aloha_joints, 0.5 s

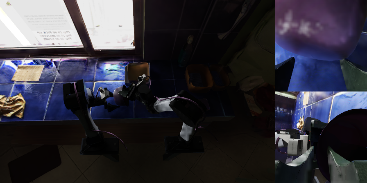R joints 47 100 39 48 -4 65, 290 120 131, 62 75 -23, 18 -42 -89, 24. L joints 16 116 46 -33 81 103, 286 165 23, 24 -96 -16, -97 -24 1, 85. Camera -175 18 983, 48 0 -88, -2 -100 -1
[0.285, 2.021, 0.795, -0.583, 1.407, 1.803, 0.98, 0.816, 1.753, 0.679, 0.836, -0.063, 1.135, 0.28]

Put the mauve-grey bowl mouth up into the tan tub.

[0.285, 2.021, 0.795, -0.583, 1.407, 1.803, 0.97, 0.818, 1.761, 0.684, 0.836, -0.057, 1.135, 0.19]
